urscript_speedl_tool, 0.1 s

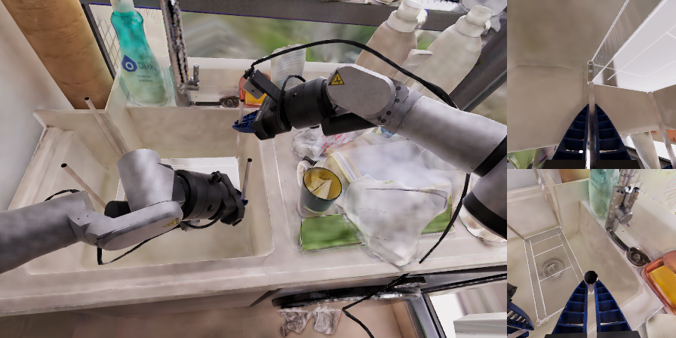R 17 458 427, -70 66 28, 34 -3 94, 9. L 41 550 272, 56 74 37, -52 -3 86, 9. Camera 507, 10 83 55, 99 -12 0

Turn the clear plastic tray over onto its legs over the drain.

speedl(in_tool([0.121, -0.035, -0.064, 0.00, 0.00, -0.21]), a=5) # right
rq_move(248) # right
speedl(in_tool([-0.071, -0.009, -0.114, 0.11, -0.31, -0.12]), a=5) # left
rq_move(244) # left
